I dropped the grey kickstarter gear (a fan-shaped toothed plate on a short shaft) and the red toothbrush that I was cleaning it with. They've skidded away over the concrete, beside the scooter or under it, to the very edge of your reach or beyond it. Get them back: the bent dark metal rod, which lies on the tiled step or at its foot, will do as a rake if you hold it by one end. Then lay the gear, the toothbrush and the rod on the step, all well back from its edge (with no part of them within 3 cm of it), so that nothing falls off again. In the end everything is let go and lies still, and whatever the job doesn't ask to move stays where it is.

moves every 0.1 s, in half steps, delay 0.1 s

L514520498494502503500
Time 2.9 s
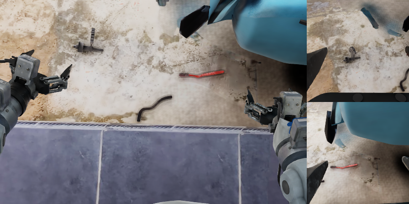C576 R572740322496559581600503503102e591680174 L442734342529558576593500464102e417679195

L528540495490502504500
L556576493483506507492
L575604489475508510492
L589614489473508511488
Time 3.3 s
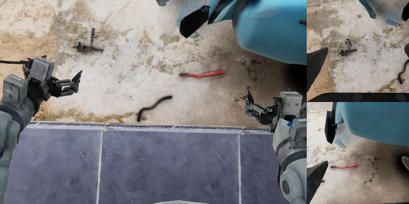C576 R572740322496559581600503503102e591680174 L452749340528569567592501461096e418682200

L589614489473508511492
L591616489473510509489e526534571
L587616489473510511493e531534576
L585618488472508513490
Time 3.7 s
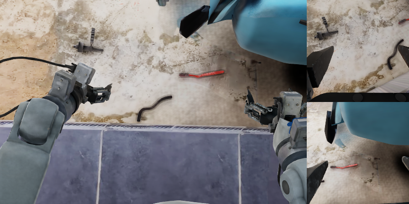C576 R572740322496559581600503503102e591680174 L469773338525582551589501455084e424689214

L589616487471508511493
L587616489471510511489
L581618488472508513492
L575618486470510515489e494482673
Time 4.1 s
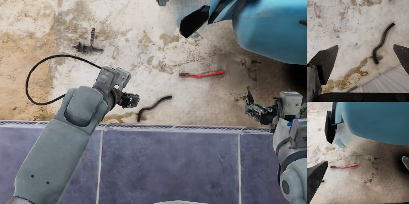C576 R572740322496559581600503503102e591680174 L489795335523592533587495452072e432693234

L567626487471514521493e561492656
L549596492480510515493
L533564492485506509500
L506534497491502506500
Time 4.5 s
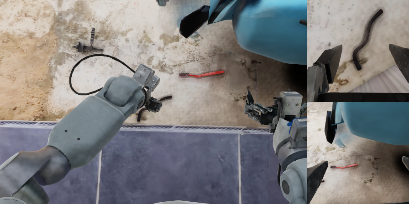C576 R572740322496559581600503503102e591680174 L501815332516597516584495446064e439691256

L498510502
hold
hold
hold
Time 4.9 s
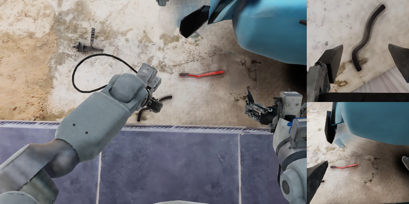C576 R572740322496559581600503503102e591680174 L501816333515598515584496446063e444691259

L495520495499500504500
L492536489497500509500
L489560482496502511500
L485576482496502511500
L483562485495500509494
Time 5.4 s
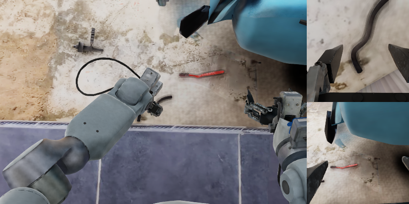C576 R572740322496559581600503503102e591680174 L500827330510599514584500445063e451691262

L482542491497498505494
L488526498500500502493e527488526
L491518497
L492510501501502504493
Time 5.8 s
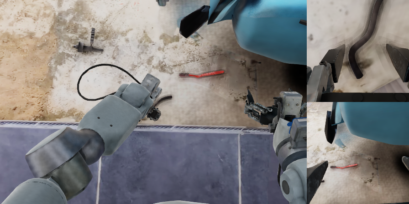C576 R572740322496559581600503503102e591680174 L498834329508599513584501445056e459689267

L498504500500500500495
L500502502500500500460
L498502500500500500460
L501502496500500500460
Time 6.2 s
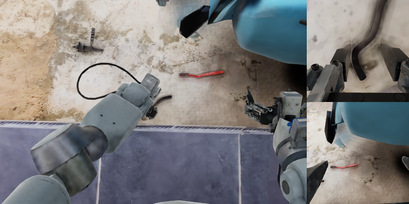C576 R572740322496559581600503503102e591680174 L498834330507599513584501446030e460688269

L499502494498500500471
L501502494498500500471
L499502496500500500471
L499502496
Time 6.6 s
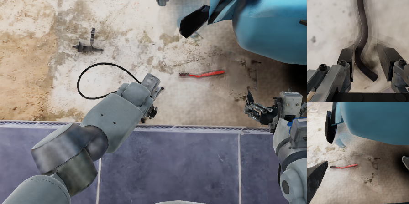C576 R572740322496559581600503503102e591680174 L498834330507599513584501445030e461688269

L499502496
hold
L497502496
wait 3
L500488500
L500472502
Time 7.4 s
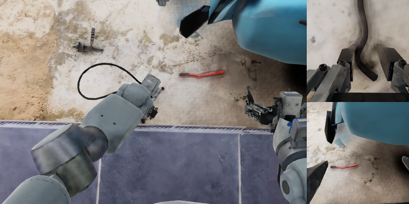C576 R572740322496559581600503503102e591680174 L498834328507599512584501445030e457689267

L507432515
L516396526
Re517496505 L529370528503502495490
Re521494505 L533358525505504495490
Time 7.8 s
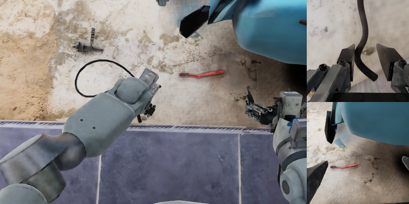C576 R572740322496559581600503503102e592679174 L498818330507599511586499448030e440686267

R489500498497498507495 L523356514506514497490e384404596
R479502493494500513495 L521358505507522495490e399408576
R465502488490500524485 L531388501514536486490
R448502482485498533487e511500506 L539412493516544475490
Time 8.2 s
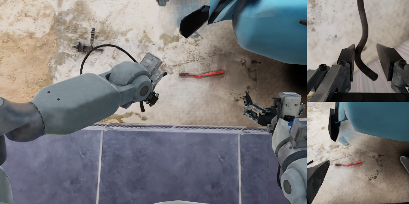C576 R567741320489562577599514504095e593679175 L502793331515598515578498437031e420671279

R450502482484500535480e520498511 L534432482517552471490
R450502482483498533486 L534440482521560466490e441428526
R448504482481498534480 L533446478521562466490e455436524
R449502484482500536486 L525448480521560468490
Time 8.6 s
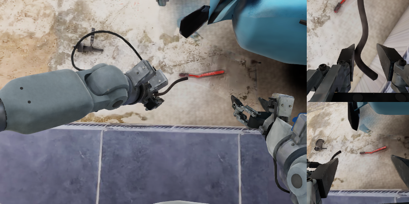C576 R555742316470567568592540501071e594680176 L510780326545588515543493410031e409660283

R450504482484500535480e534496519 L527448481521560466490
R452508480484498535487e550490522 L526450484521560466490
R452514478481496532481 L521452490521558468490
R445512477481498534486 L521454490521556468490
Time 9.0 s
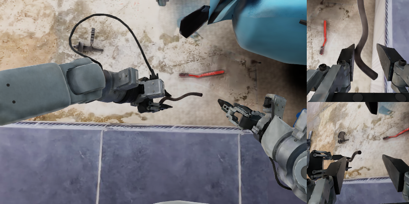C576 R543743312452564560578563496049e597680179 L516769318570571500498502400031e406655285

R461508484486500527487e530494519 L518466497516542475490e518510509
R478510488488498516493e546488521 L511478502512528484490e517512505
R493510493495498505500 L505488507507512493490
R499506496 L504494510
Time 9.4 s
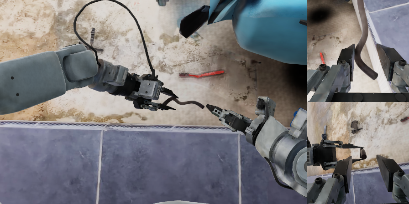C576 R537743310442560555568573492037e600680182 L518764316578562488476512404031e409655287

R501504496 L503494508
R501504496 L505494505
R501504496 L505494505
R501504496 L505494505
R502504498 L503494506
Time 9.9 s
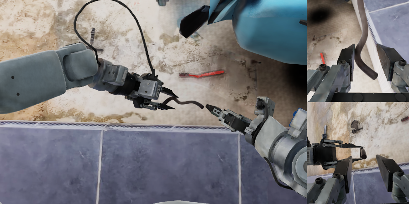C576 R537744310442560555568573491036e600680182 L518764317577562488476512404031e409655287

L503496504
hold
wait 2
R484516511500500500495
R467530524500500500495
